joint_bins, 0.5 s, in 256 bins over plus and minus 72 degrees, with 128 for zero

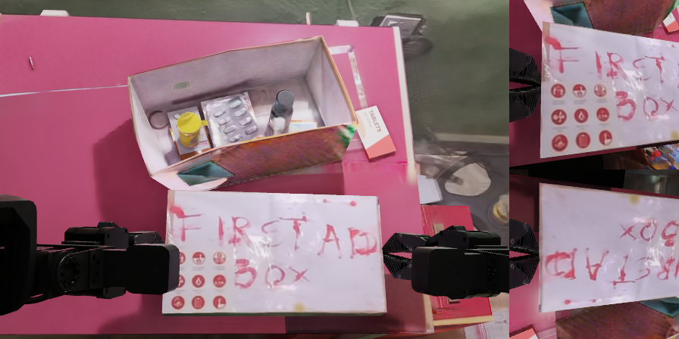R joints -72 -97 90 -145 -23 29 36, 324 -235 89, 27 42 -87, 96 0 29, 0. L joints -86 64 -92 -151 60 64 -3, 316 88 88, 27 -41 -87, -96 -2 -29, 0. Camera 150 6 859, 36 -6 -93, 1 -100 7

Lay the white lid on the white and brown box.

121 120 108 120 113 134 143 0 119 127 154 126 157 141 126 1
